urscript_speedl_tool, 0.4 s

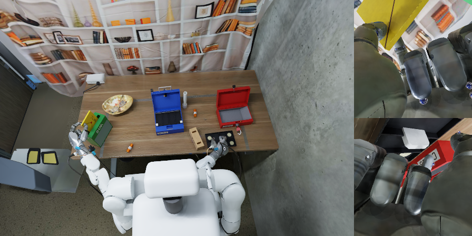R 265 1286 529, -8 75 66, -99 0 -12, 34, tips -56 -138 236, -55 -180 235, -27 -142 136, -6 -143 132, 16 -145 129. L -582 1075 546, 23 19 95, -97 9 22, 6, tips -43 161 221, -43 175 223, -21 153 127, 0 156 123, 20 157 118. Camera 1345, -1 88 47, 100 1 0

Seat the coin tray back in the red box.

speedl(in_tool([0.000, 0.000, 0.000, 0.00, 0.00, 0.00]), a=5) # right
rq_move(159) # right
set_thumb([0.000, 0.000, 0.000]) # right
set_index([0.000, 0.000, 0.000]) # right
set_middle([0.000, 0.000, 0.000]) # right
set_ring([0.000, 0.000, 0.000]) # right
set_little([0.000, 0.000, 0.000]) # right
speedl(in_tool([0.022, 0.002, 0.006, 0.00, 0.00, 0.00]), a=5) # left
rq_move(255) # left
set_thumb([0.000, 0.000, 0.000]) # left
set_index([0.000, 0.000, 0.000]) # left
set_middle([0.000, 0.000, 0.000]) # left
set_ring([0.000, 0.000, 0.000]) # left
set_little([0.000, 0.000, 0.000]) # left
